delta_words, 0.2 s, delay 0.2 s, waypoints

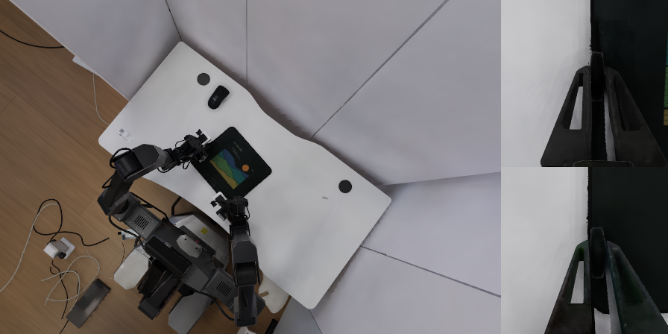R -111 1333 -6, -40 79 47, 77 0 64, 9. L -188 1334 229, 46 80 38, 64 -1 -77, 8. Camera 1369, 0 99 10, 100 0 0

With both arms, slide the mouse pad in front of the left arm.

R left 90 away 50 ccw 4 close 9 L left 120 away 40 ccw 4 close 8
